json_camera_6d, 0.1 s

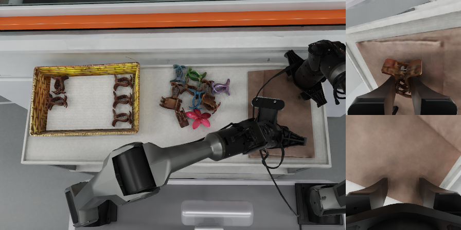R 346 -80 928, 7 21 97, -46 -86 22, 51. L 282 54 881, 55 4 83, -82 -14 55, 20. Camera 846, -9 -25 -96
{"right": {"position": [0.346, -0.080, 0.928], "rotation": [-0.886, 0.463, -0.036, -0.459, -0.860, 0.223], "gripper": 0.051}, "left": {"position": [0.282, 0.054, 0.881], "rotation": [-0.141, 0.989, 0.048, -0.820, -0.144, 0.554], "gripper": 0.020}}

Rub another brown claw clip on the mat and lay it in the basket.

{"right": {"position": [0.348, -0.069, 0.928], "rotation": [-0.878, 0.477, -0.050, -0.473, -0.843, 0.257], "gripper": 0.050}, "left": {"position": [0.277, 0.054, 0.886], "rotation": [-0.141, 0.990, 0.029, -0.832, -0.134, 0.538], "gripper": 0.000}}
